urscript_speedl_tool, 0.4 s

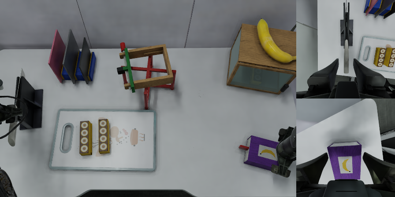R 417 947 215, 8 100 2, -35 5 -93, 99. L -444 819 302, -5 99 13, 99 4 10, 41. Camera 999, -1 91 41, 100 2 0

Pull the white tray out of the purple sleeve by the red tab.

speedl(in_tool([-0.002, 0.001, 0.027, -0.06, -0.01, -0.06]), a=5) # right
rq_move(0) # right
speedl(in_tool([0.000, 0.000, 0.000, 0.00, 0.00, 0.00]), a=5) # left
rq_move(147) # left
